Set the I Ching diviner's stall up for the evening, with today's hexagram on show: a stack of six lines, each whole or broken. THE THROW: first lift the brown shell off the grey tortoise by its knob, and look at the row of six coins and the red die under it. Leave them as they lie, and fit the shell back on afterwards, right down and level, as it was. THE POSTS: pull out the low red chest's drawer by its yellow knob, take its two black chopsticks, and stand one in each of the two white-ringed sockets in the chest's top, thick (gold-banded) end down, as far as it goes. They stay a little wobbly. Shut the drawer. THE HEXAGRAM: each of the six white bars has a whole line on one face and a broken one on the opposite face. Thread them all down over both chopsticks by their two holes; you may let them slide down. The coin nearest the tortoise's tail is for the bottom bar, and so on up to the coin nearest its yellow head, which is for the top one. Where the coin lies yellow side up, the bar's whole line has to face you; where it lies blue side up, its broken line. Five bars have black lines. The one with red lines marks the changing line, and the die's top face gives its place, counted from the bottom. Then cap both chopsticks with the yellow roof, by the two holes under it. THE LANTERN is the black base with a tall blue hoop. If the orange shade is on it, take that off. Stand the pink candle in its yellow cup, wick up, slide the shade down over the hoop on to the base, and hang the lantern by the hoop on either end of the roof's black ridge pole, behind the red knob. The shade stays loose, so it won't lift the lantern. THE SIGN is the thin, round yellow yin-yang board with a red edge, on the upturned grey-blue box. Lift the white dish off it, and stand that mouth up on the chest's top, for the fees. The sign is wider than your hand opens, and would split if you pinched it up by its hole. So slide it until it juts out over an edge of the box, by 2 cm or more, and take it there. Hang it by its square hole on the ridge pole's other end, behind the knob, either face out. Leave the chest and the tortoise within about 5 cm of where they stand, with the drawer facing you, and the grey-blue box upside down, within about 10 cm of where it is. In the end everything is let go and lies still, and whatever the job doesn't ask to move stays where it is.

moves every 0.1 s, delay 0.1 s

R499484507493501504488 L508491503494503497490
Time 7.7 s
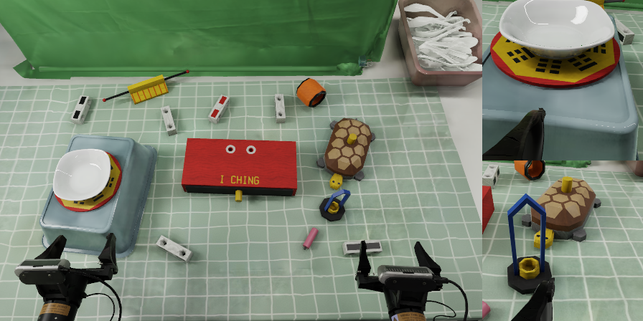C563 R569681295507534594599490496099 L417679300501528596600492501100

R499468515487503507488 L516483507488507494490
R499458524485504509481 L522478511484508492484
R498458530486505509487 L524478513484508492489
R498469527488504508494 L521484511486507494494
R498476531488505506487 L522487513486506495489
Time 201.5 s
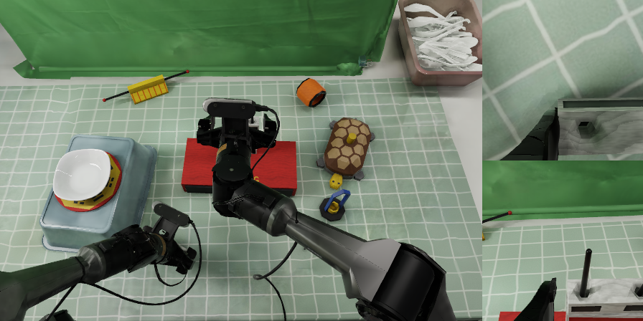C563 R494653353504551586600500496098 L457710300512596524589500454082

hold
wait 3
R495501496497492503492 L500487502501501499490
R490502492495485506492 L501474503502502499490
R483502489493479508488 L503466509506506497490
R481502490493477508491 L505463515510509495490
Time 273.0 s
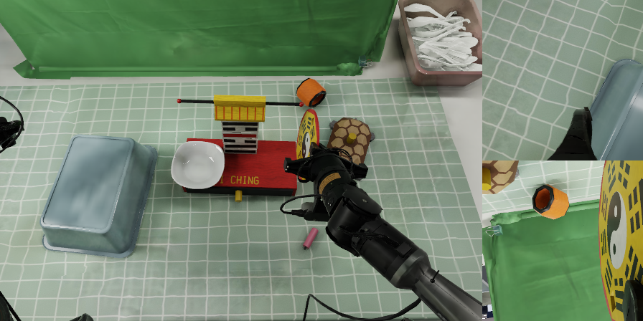C563 R531654338496557582401489502004 L378649340477582553592501540049

R504497515501502491496
R504498511501502493496
R504499510500502493496
R503499509500501494496
R503499509500501494496
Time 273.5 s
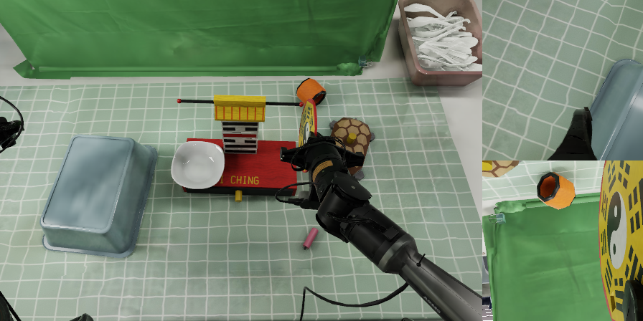C563 R531652342499556583400494503004 L378649340477582552592501540049

R502499509500501494496
R503499510500501494496
R503499508500501494496
R504500505500501495496
R506501503500501495496
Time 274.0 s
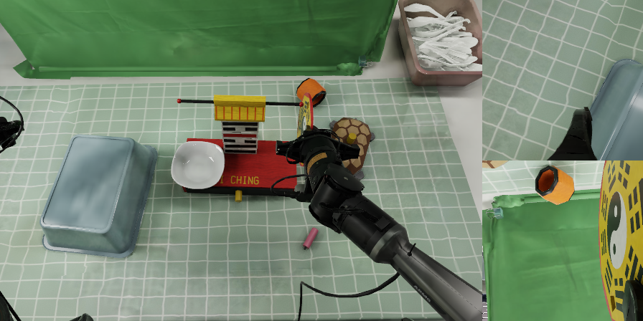C563 R529652344500556583400496503004 L378649340477582552592501540049

R506501502500501496496
R506501502500501496496
R505501502500501496496
R505501501500501496496
R503501501
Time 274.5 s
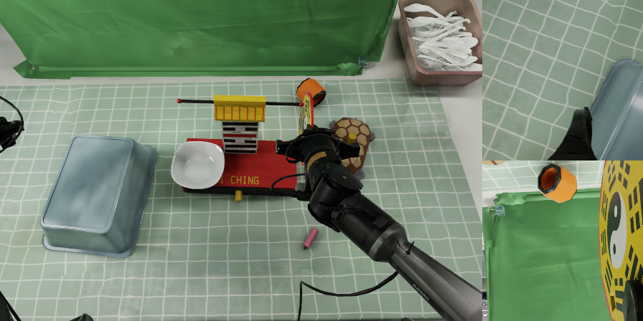C563 R530652345502556583400499503004 L378649340477582552592501540049

R502500500
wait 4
R499500501
R498501501
R497502502
R496502502
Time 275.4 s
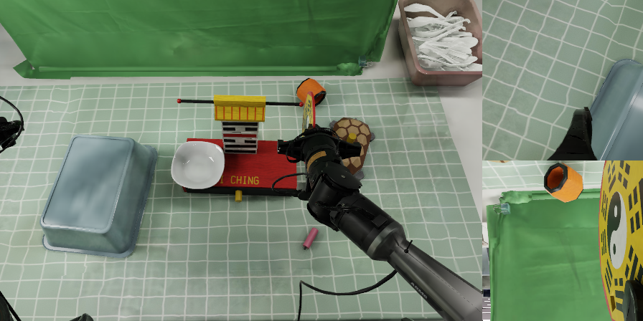C563 R531652345504556583400501504004 L378649340477582552592501540049

R495502502
R494501501
R492501500
R491500500
R494500500
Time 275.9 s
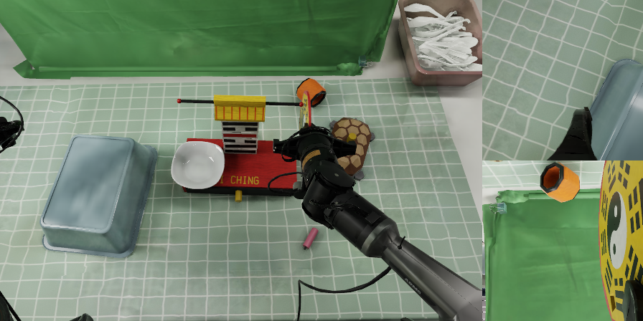C563 R528652346504556583400501503004 L378649340477582552592501540049

R494500500
R493501500
R493501499
R493500499
R492500499
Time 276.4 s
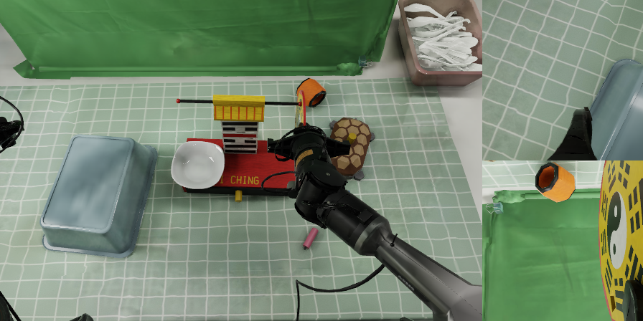C563 R526652346504556583400501504004 L378649340477582552592501540049

R492500500
R491501500
R491501499
R492501499
R492500499
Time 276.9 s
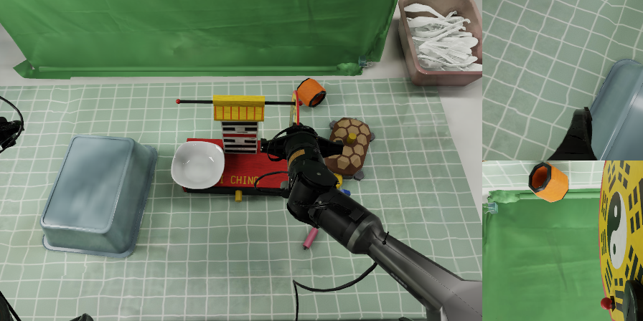C563 R523652346503556583400501503004 L378649340477582552592501540049

R492500500
R492501500
R493502500
R493503499
R495502499
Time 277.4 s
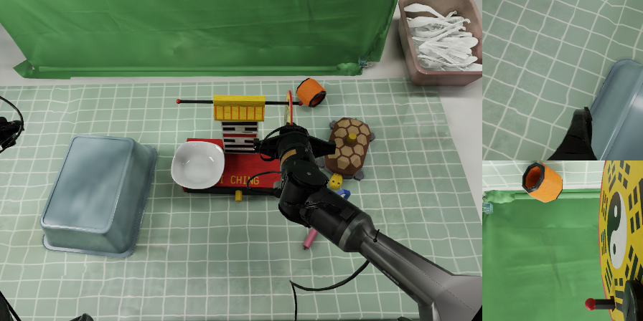C563 R520653346504556583400501503004 L378649340477582552592501540049

R497502499
R498502499
R499502499
R499502499
R499502499
R499502500
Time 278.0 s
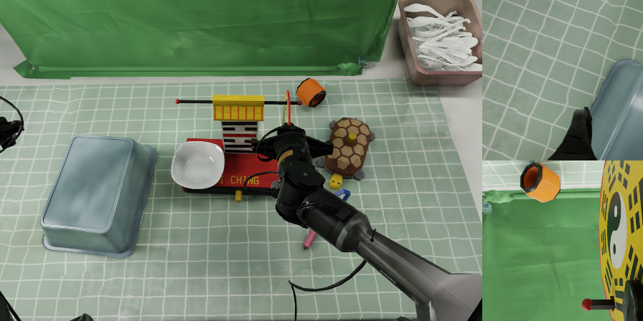C563 R519653346504555583400501504004 L378649340477582552592501540049

hold
hold
hold
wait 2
R500500499500500501526
R500500499500500501526
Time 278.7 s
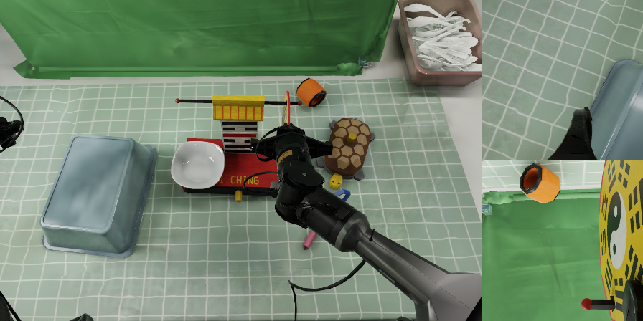C563 R519653346504556583400500504018 L378649340477582552592501540049

R500500500500500500518
hold
hold
hold
hold
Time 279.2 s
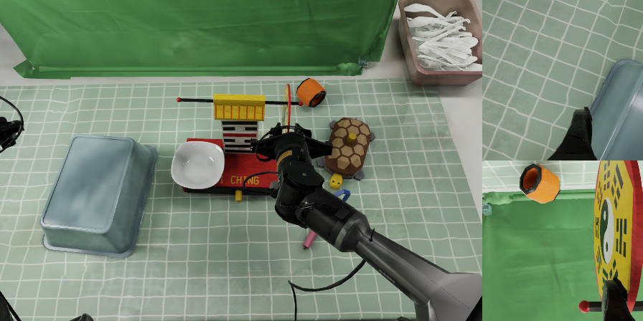C563 R519653346504556583400500504028 L378649340477582552592501540049

hold
hold
hold
hold
hold
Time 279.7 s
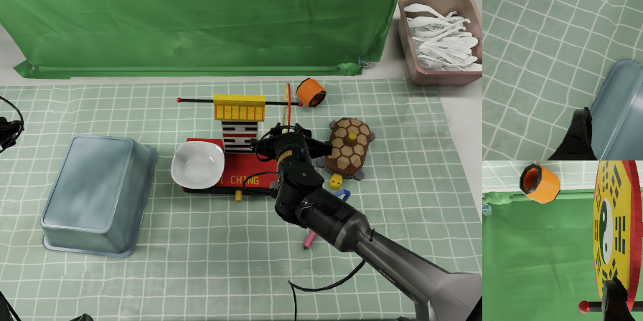C563 R519653346504556583400500504028 L378649340477582552592501540049

hold
R500494487
R500487474500501501500
R502494465499504501500
R506504462498507501500
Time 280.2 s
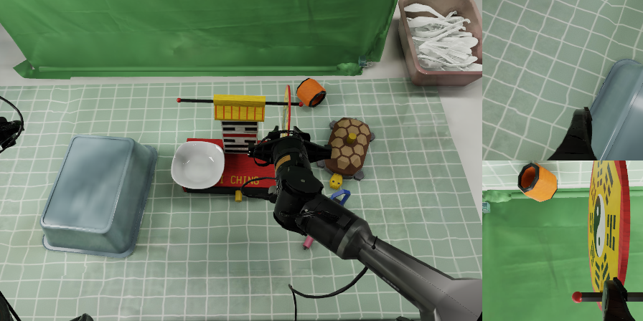C563 R517650340503555583400500504028 L378649340477582552592501540049

R507522467497510501500
R507532473497511501500
R507532479498511501500
R505536482499511500506
R504539483498512500506
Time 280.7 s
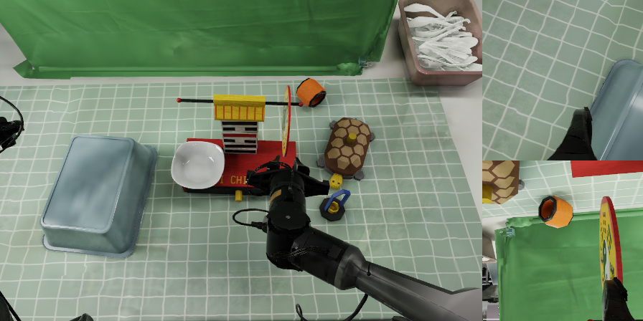C563 R518661329513558580401499516031 L378649340477582552592501540049

R504542483498512500500
R505542481498512500500
R506541480498512500500
R507540480499512500500
R509538478499512500500
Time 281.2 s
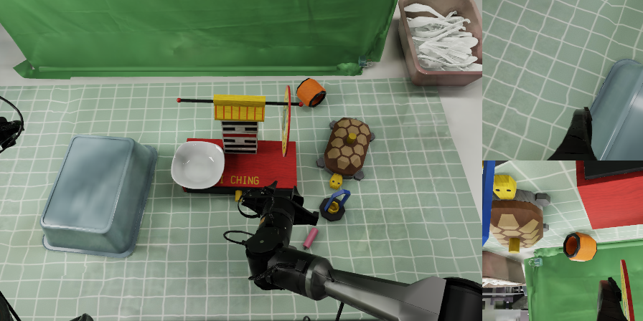C563 R518678321524561576405499531034 L378649340477582552592501540049

R512538475498512500500
R514537473498512500500
R517535470498511500500
R519533469498510500500
R519529470498510500500
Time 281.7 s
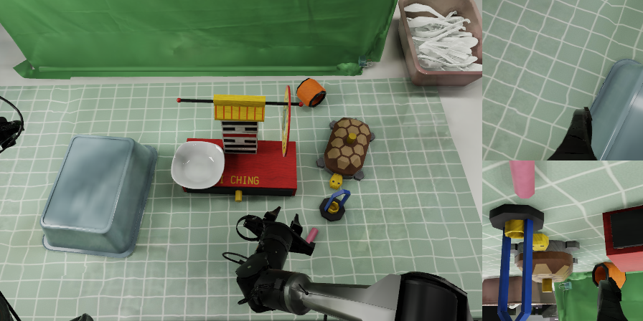C563 R522692311532563571410499543034 L378649340477582552592501540049

R516521478499508499500
R515517481499506499500
R515514482499505499500
R515513483499505499500
R513512484499505499500
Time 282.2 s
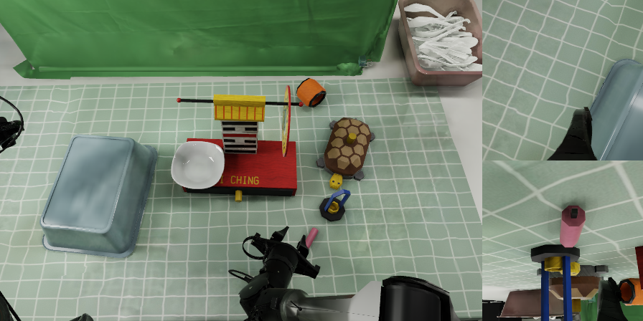C563 R526698303537564568413499549034 L378649340477582552592501540049

R511511487499504499500
R510509489499503499500
R510508490499503499500
R509508490
R509509490
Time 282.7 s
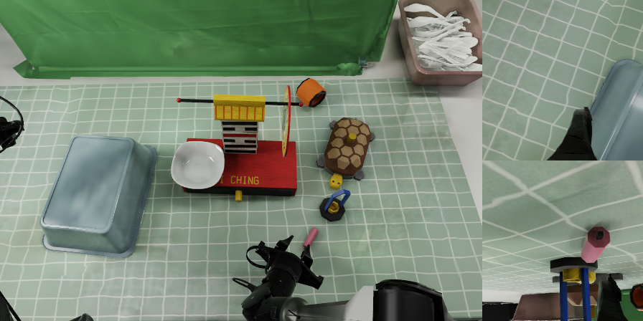C563 R528701299539564566414499551034 L378649340477582552592501540049

R508509491499503499500
R507507493
R506505495
R506503496
R506503497
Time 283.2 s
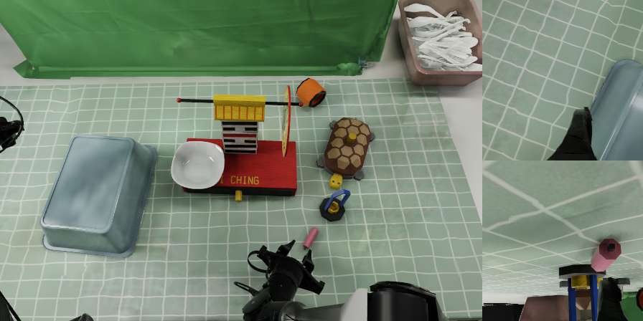C563 R529703297540564566415499553034 L378649340477582552592501540049

R506503497
R504502498
R502501499
hold
hold
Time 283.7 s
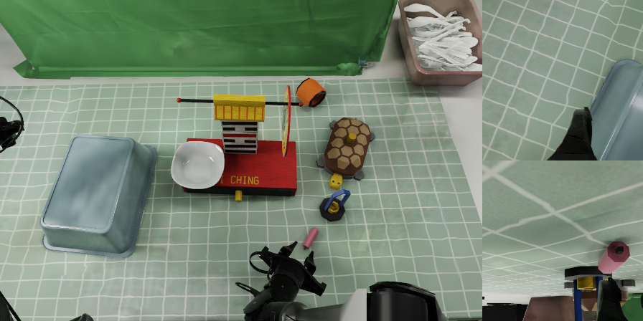C563 R530703297541564565416500554034 L378649340477582552592501540049

hold
R504506506
R508511510500499500500
R508512512
R506510513
R504508513
R503507512
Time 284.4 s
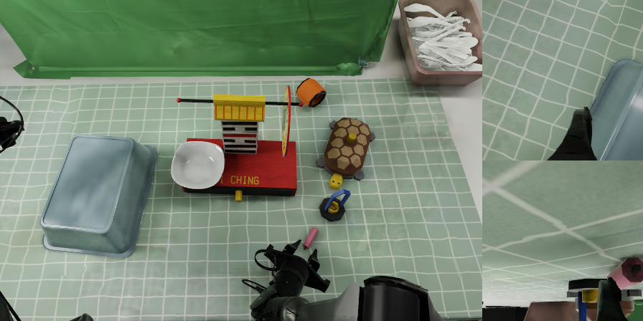C563 R533708300541565564415501553034 L378649340477582552592501540049

R503506510
R502504508
R502503508
R502503508
R503504509
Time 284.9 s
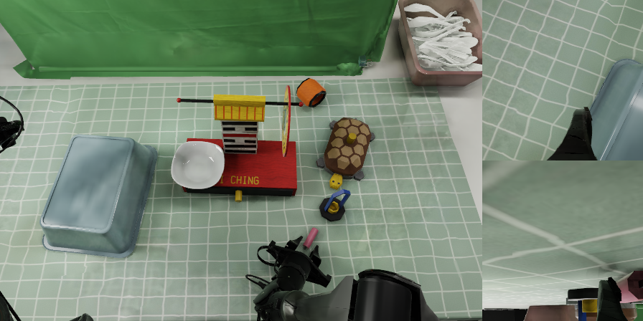C563 R534710302541565565415501553034 L378649340477582552592501540049

R502503507
R501501505
R500500504
R500500503
R500500503
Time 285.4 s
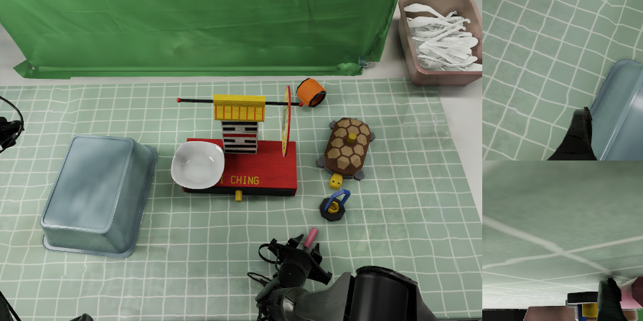C563 R535711303541564565415500553034 L378649340477582552592501540049

R500500503
R500500502
R500500501500499500465
R500500500500499500465
R499500500500499500480
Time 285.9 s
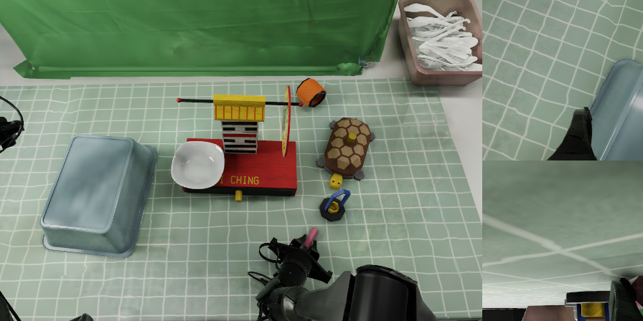C563 R535711304540564565415500552015 L378649340477582552592501540049

R499500500500499500485
R499500500500500500485
R499500500500500500485
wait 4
R499488499499501502490
R499476499499502504490
R498473498499505509490
R499474499499509512490
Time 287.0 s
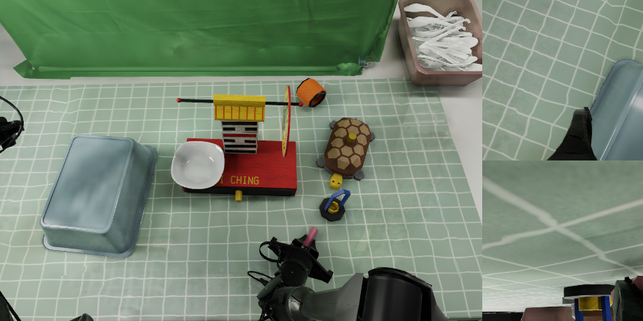C563 R534707303538567564415497553015 L378649340477582552592501540049

R499481498499512516490
R498485498499513519490
R495489497498514521490
R492490497498514523490
R490491497497515524490
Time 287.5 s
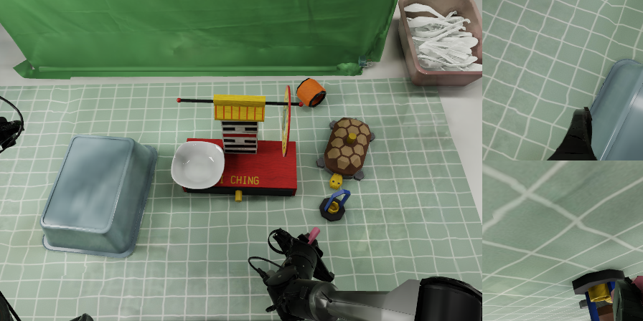C563 R533701302529577556430477567015 L378649340477582552592501540049

R489490497497515524490
R488490498497516524490
R488490498498516524490
R487490499498516524490
R487489499498516524490
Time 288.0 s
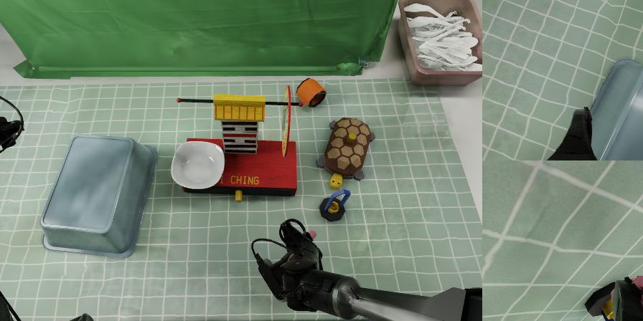C563 R530699301515586549454462581015 L378649340477582552592501540049

R487489499497516524490
R487489500497516524490
R487489500497516524490
R487489500497517524490
R489490501497517523490
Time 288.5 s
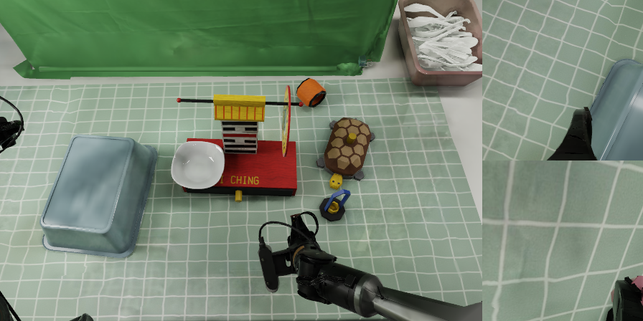C563 R526696301501590544482457588015 L378649340477582552592501540049

R490491501496517523490
R492492500496518522490
R493493500496518522490
R494493501496518521490
R495493502496518521490
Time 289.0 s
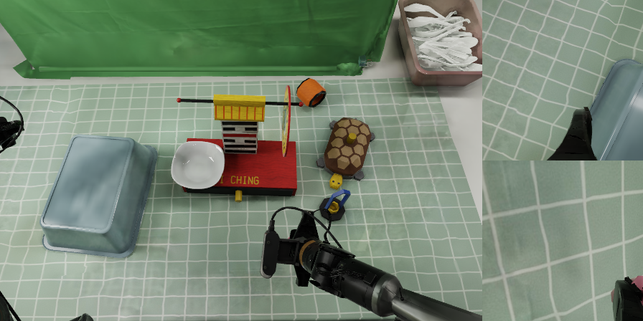C563 R524695301487590542516460591015 L378649340477582552592501540049

R496493502496519521490
R497494503496520521490
R499495504497520521490
R500495505497520520490
R503496507498520520490
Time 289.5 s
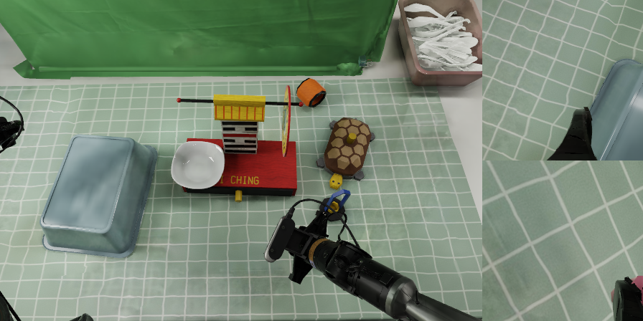C563 R524694302476587542547473584015 L378649340477582552592501540049

R505496508498521519490
R512498511501521519490
R517499513502522518490
R524502515505521516490
R528503516507520513490
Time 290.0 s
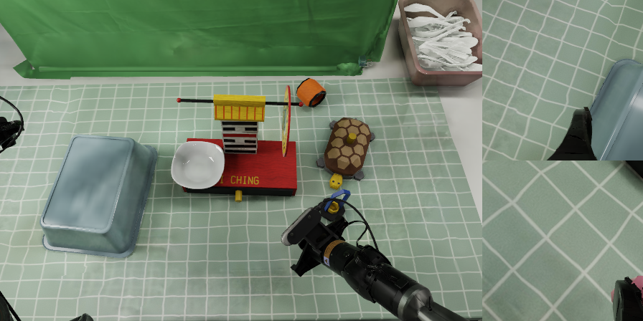C563 R532697305471581551577488563015 L378649340477582552592501540049

R532503515510519511490
R534502514511518509490
R534498513511518510490
R532495513511519510490
R527490513511519512490
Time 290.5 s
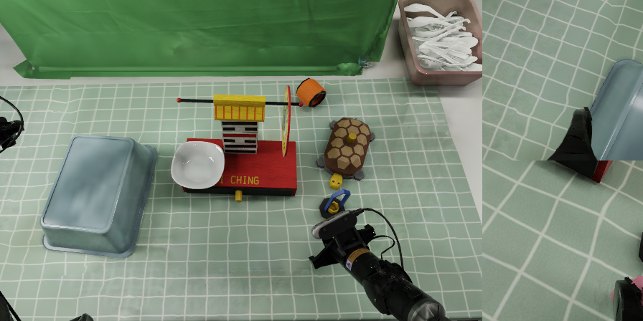C563 R545700308478573565591491541015 L378649340477582552592501540049

R525486514512519512490
R519485518510517511490
R513486521509514509490
R507490516506508506490
R503492517504505503490
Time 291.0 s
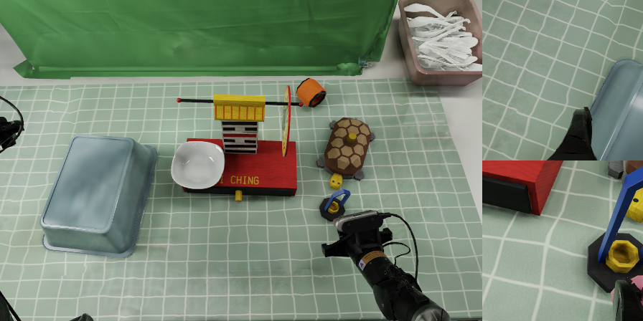C563 R552697313484563576598499521015 L378649340477582552592501540049

R500493517503502502490
R498492519504501501490
R498492517504501501490
R497492516504501501490
R498493515503501501490
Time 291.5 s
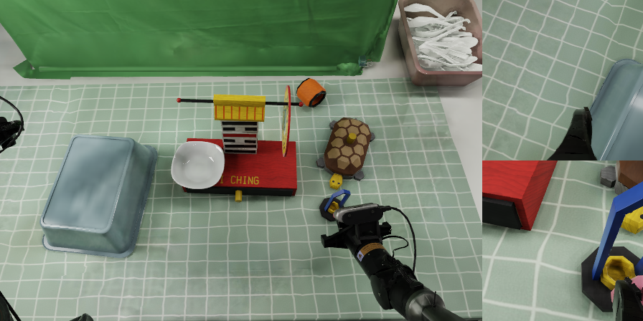C563 R552698317485563576598500520015 L378649340477582552592501540049

R498493515503501501490
R497493515504500501490
R498493513504500501490
R498493510504500501490
R499492508503500501490
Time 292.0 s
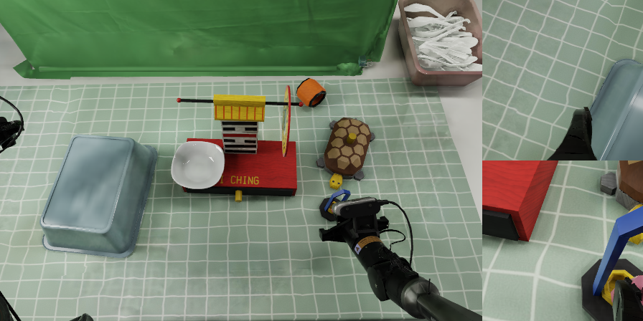C563 R551698320485563576598500520015 L378649340477582552592501540049

R499492507503500501490
R499492507503501501490
R500493506503501500490
R500494504
R500496503
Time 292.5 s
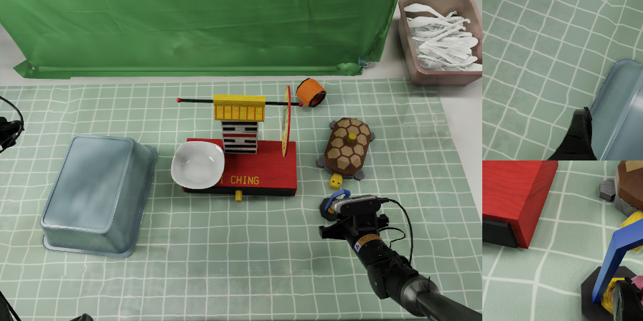C563 R551697321485562577598500519015 L378649340477582552592501540049

R499497502
R499497501
R499498501
hold
hold
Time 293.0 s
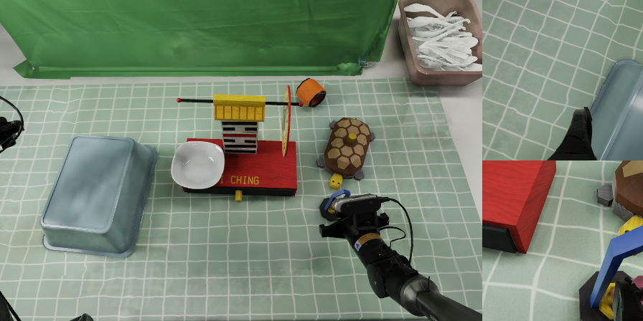C563 R551696322485561578598500519015 L378649340477582552592501540049

hold
hold
R500501500501499501490
R499503501
R498506500
R500510498
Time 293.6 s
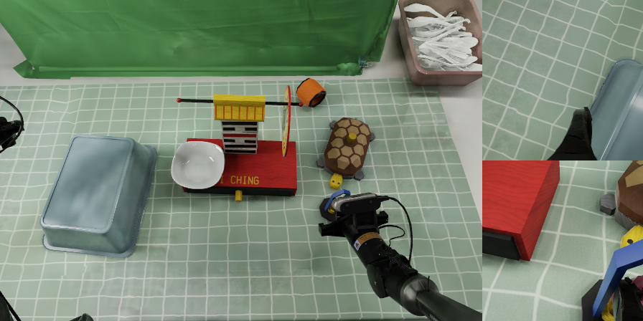C563 R550695323484559579598500520015 L378649340477582552592501540049

R501513497
R501515496496500500490
R502516496495500500490
R502516495495500499490
R502513496496501499490
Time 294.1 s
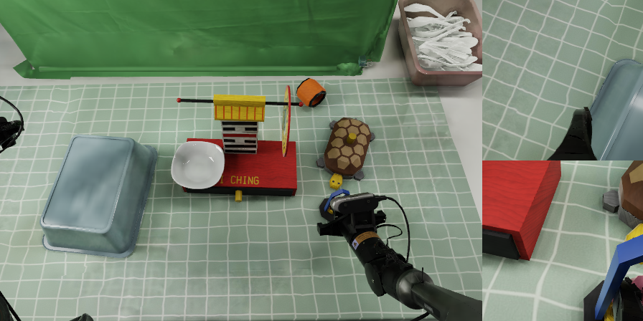C563 R550698324484560578598500520015 L378649340477582552592501540049

R502510496497501500490
R502509495497501500490
R502508495497500499490
R502508495497500499490
R502509495497500499490
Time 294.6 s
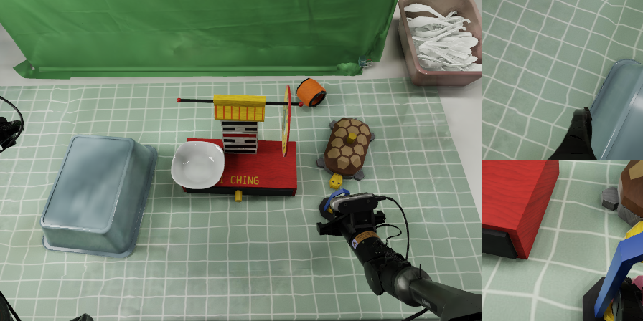C563 R550699324484560579598501519015 L378649340477582552592501540049

R502508495497500499490
R502508494497500499490
R501507494497500499490
R501507495497500499490
R501507495497500499490
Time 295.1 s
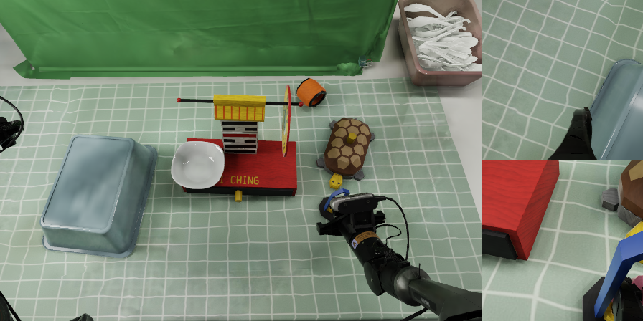C563 R550699324484559579598500520015 L378649340477582552592501540049

R501506495497500500490
R501502495497500500490
R501498495497500500490
R500494495498500501490
R499491497500500502490
R498485502505500504490
R497480506509500506490
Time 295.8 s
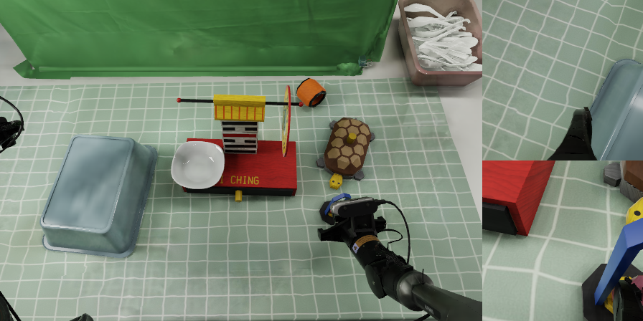C563 R551701320484565575598502519015 L378649340477582552592501540049

R497480508509500505490
R497480510509500504490
R497481511508500503490
R497481511508500503490
R497481511508500503490
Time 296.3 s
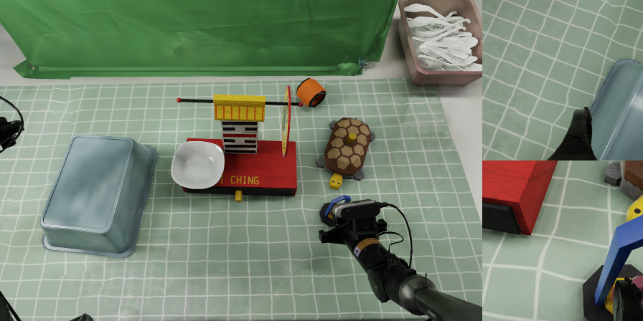C563 R551701319483564575598503519015 L378649340477582552592501540049

R497482511508500503490
R497485510507500502490
R498489508505500501490
R499492506
R499495504
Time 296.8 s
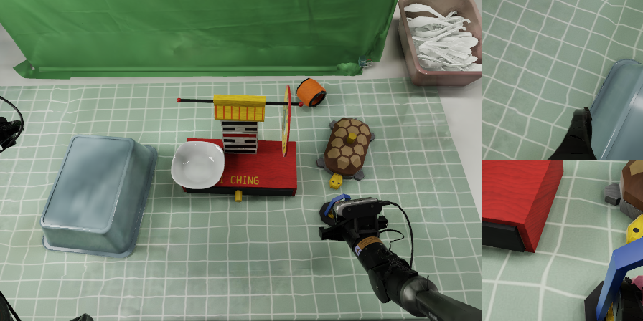C563 R550697321482559579598504520015 L378649340477582552592501540049

R500498502
hold
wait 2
R501500497497500498490
R502500494493500496490
R502502493492499496490
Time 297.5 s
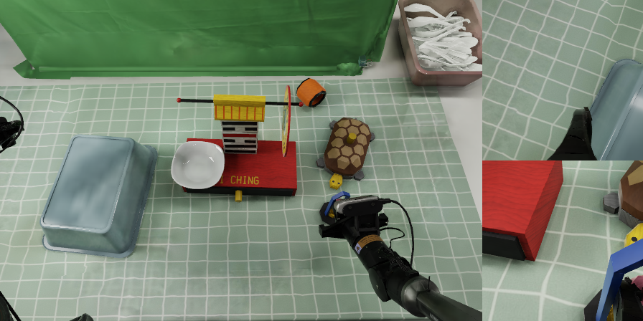C563 R551695322483560578598503519015 L378649340477582552592501540049

R502505493493499497490
R501505494496499498490
R500504496
R500504497
R500504497
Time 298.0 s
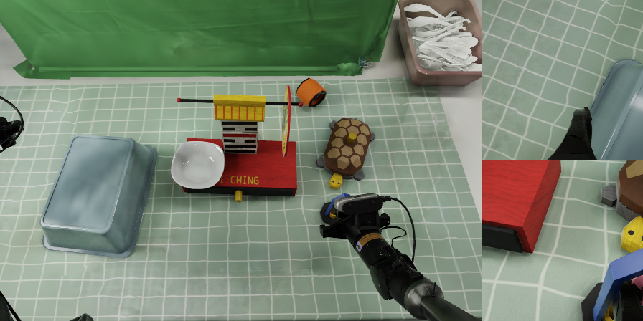C563 R551695321483562576598502520015 L378649340477582552592501540049

R501503497
R501502498
R500501499
hold
hold
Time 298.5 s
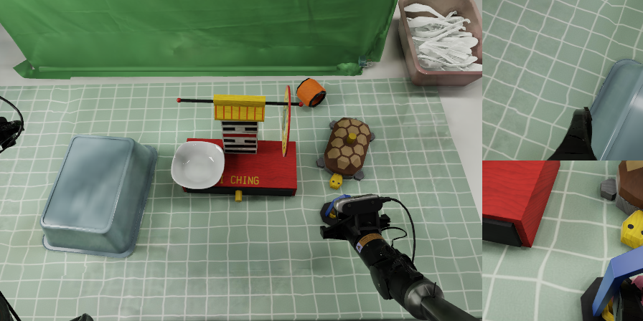C563 R551696320484564575598502519015 L378649340477582552592501540049

hold
R500501499
R500502498500498499490
R501502497500497498490
R500503496500497498490
R501504496
R502506496499499499490
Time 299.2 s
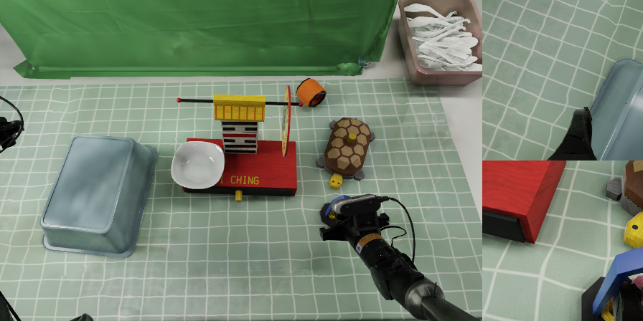C563 R551696320482564575597499523015 L378649340477582552592501540049

R502507497
R502508498499499500490
R501510498498499500490
R501511498
R500512498497501500490
